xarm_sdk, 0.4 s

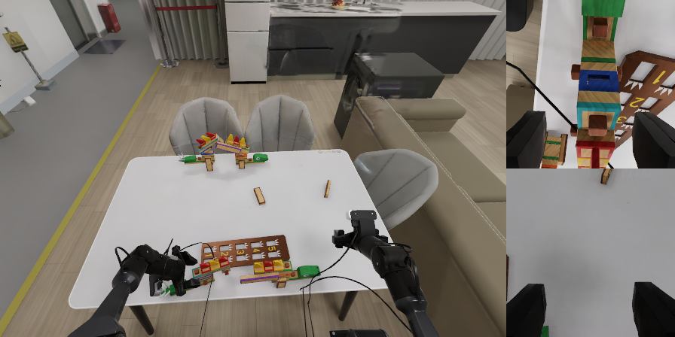R 270 -303 234, 67 -4 -74, -5 -100 1, 60. L 215 205 110, 13 -49 -86, 96 28 -2, 60. Camera -68 23 907, 69 -3 -72, -5 -100 0
right.set_servo_cartesian([269.9, -302.9, 234.4, 179.2, -42.2, -2.1])
right.set_gripper_position(634)
left.set_servo_cartesian([215.2, 205.2, 109.9, -178.8, 30.4, 107.0])
left.set_gripper_position(639)

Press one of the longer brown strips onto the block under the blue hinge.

right.set_servo_cartesian([270.0, -302.8, 234.3, 179.3, -42.2, -2.1])
right.set_gripper_position(642)
left.set_servo_cartesian([223.3, 194.6, 85.7, -179.7, 30.1, 106.5])
left.set_gripper_position(638)
